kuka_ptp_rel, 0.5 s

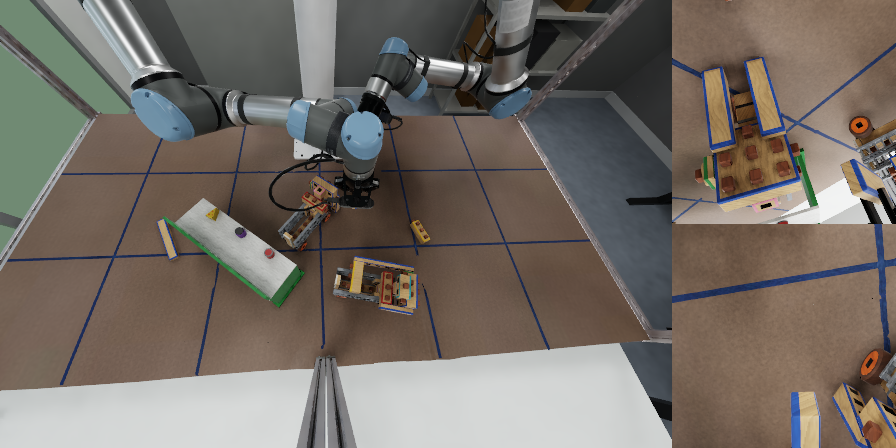R joints 38 -17 68 -105 130 68, 485 114 247, -24 11 -97, -15 -99 -7, 15. L joints -9 -104 -131 -114 -57 155, 350 108 283, 64 -40 -65, 68 69 24, 87. Camera 857 1 809, -41 7 -91, 6 100 5

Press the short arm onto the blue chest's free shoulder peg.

R: PTP_REL {A1 -0.36, A2 -1.82, A3 1.80, A4 1.54, A5 -0.96, A6 9.73}
R: GRIP(0.0)
L: PTP_REL {A1 0.18, A2 -1.01, A3 -0.11, A4 1.25, A5 -3.20, A6 -7.91}
L: GRIP(87.4)
